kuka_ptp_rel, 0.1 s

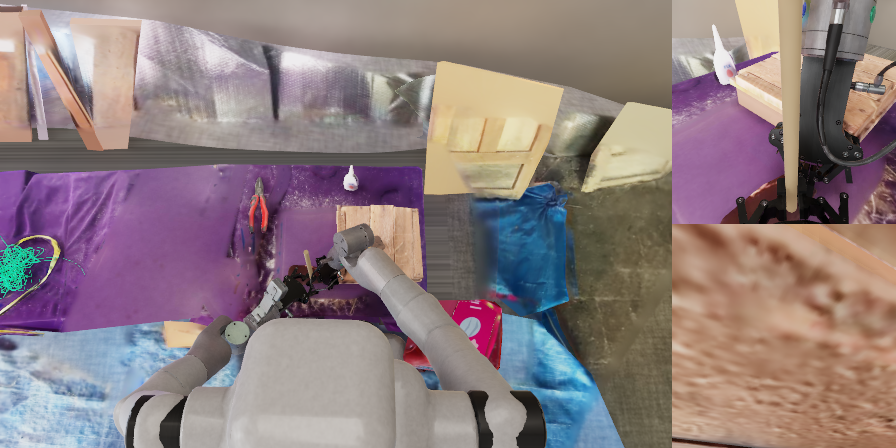R joints 27 -4 -44 -45 131 2 -66, 336 32 10, -16 33 -93, -90 -44 0, 0. L joints 0 27 54 -58 -26 -33 -9, 334 62 35, 66 -69 -30, -72 -70 4, 10. Camera 51 -15 1337, 32 0 -95, -1 -100 -1

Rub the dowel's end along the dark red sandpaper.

R: PTP_REL {A1 -0.05, A2 0.06, A3 0.00, A4 -0.22, A5 0.01, A6 -0.11, A7 -0.10}
L: PTP_REL {A1 -0.20, A2 0.59, A3 -0.31, A4 0.51, A5 -0.85, A6 -0.52, A7 -1.18}
L: GRIP(0.0)
